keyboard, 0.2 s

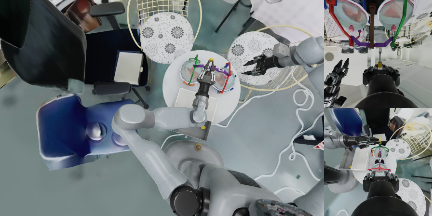R 419 872 304, -40 91 9, 25 1 97, 44. L 245 858 341, 26 0 97, -97 2 26, 19. Camera 1141, 0 99 12, 100 0 0

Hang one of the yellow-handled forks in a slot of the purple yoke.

L> f2 w2 x19
